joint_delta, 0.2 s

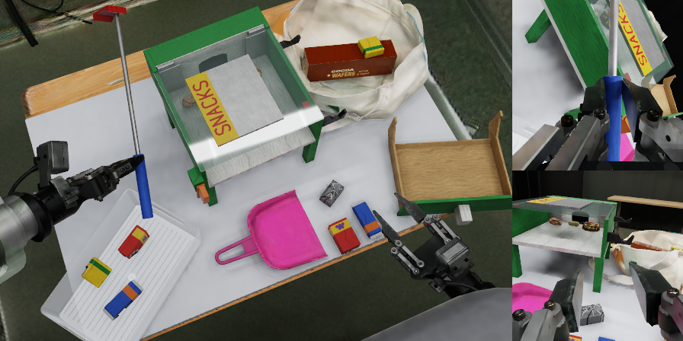R joints -131 21 20 127 7 33 52, 286 -248 166, 96 23 -12, 26 -95 20, 43. L joints -61 -37 126 -108 -133 1 24, 488 97 215, 39 -79 -48, -41 -61 68, 16. Camera 107 48 979, 36 -14 -92, -37 -93 0

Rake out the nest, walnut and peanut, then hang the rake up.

R535533476515542520460501 L549526466466491462505484
